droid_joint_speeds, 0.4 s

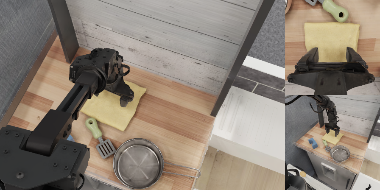R joints 8 28 12 2 52 11, 343 65 37, 1 0 -100, 2 100 0, 51. Camera 81 -119 766, 36 16 -92, 39 -92 0

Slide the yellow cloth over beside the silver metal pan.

[0.00, 0.06, 0.01, 0.00, -0.08, 0.00, 0.00]
